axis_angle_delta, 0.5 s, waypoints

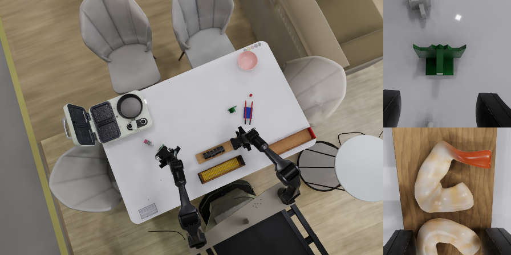R 395 -194 27, 2 8 -100, 100 -3 2, 45. L 508 258 110, 46 17 -87, 35 -94 0, 48. Camera 401 135 1497, 13 -5 -99, -42 -91 -1

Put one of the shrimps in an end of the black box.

right position: -0.4 0.9 4.0; rotation: 0.28 -0.96 -0.01 2.4; gripper: 4.1
left position: 0.0 0.0 0.0; rotation: -0.12 0.97 0.19 0.1; gripper: 4.8
